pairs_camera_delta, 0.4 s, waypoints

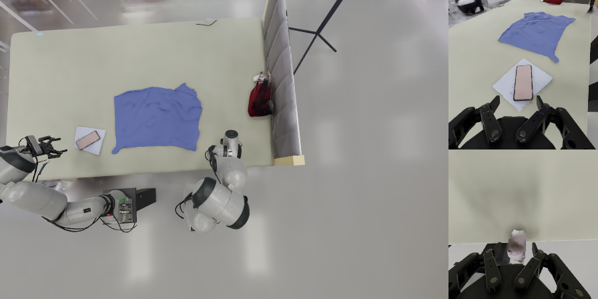R 26 93 1279, -4 50 86, 100 5 1, 77. L -1075 -33 1225, 53 -28 80, 53 85 -6, 89. Camera 1315, -1 -10 -100

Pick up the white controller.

R: position x=+1 y=+1 z=+2 rotation rx=-0.1 ry=+0.7 rz=+1.2 grip=+1 | L: position x=+8 y=+5 z=-8 rotation rx=-1.1 ry=+1.5 rz=-0.1 grip=-1
